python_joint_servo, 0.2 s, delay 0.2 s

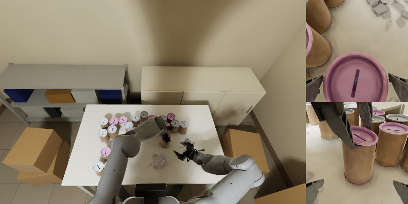R joints 12 -32 -75 -95 87 -41 10, 437 -216 106, 63 66 -41, 72 -69 0, 81. L joints 171 104 -124 -47 -111 32 -28, 514 -132 113, 13 -32 -94, -93 -37 0, 78. Camera -50 16 1208, 64 -4 -77, -2 -100 3
right.servo_j([0.216, -0.565, -1.314, -1.658, 1.515, -0.720, 0.171])
right.gripper.move(0.081)
left.servo_j([2.993, 1.819, -2.156, -0.818, -1.944, 0.560, -0.494])
left.gripper.move(0.078)

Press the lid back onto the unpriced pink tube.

right.gripper.move(0.083)
left.servo_j([2.995, 1.823, -2.158, -0.810, -1.948, 0.567, -0.492])
left.gripper.move(0.055)
